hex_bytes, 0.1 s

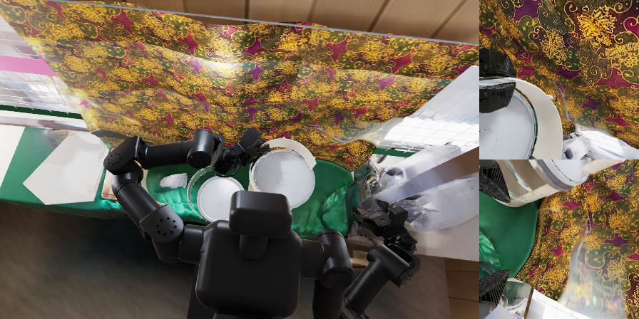R 517 1140 235, -21 59 78, 97 4 24, 95. L 122 1050 440, 61 61 50, 63 -1 -77, 7. Camera 1500, 2 94 34, 100 -2 0

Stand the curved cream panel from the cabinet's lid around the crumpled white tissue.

8008008008008008000007BA7997A47FE7FF7F3FFF
